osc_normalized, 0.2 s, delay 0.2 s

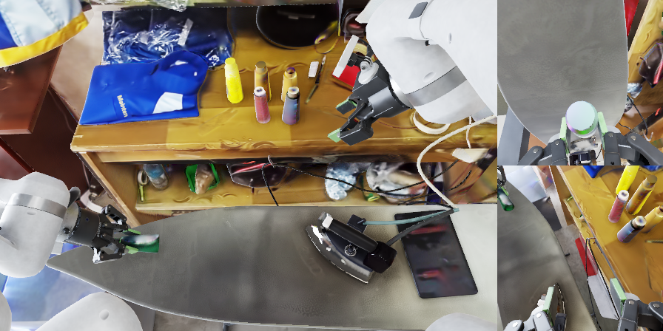R 490 -113 214, 17 56 -81, 96 -29 0, 71. L 325 357 -38, 6 -57 -82, 100 10 1, 38. Camera -5 -9 845, 53 9 -84, 5 -100 -8

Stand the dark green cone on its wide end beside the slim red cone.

[0.000, 0.000, 0.000, 0.000, 0.000, 0.000, -0.61, 0.166, -0.104, 0.125, 0.131, -0.044, -0.365, 1.00]
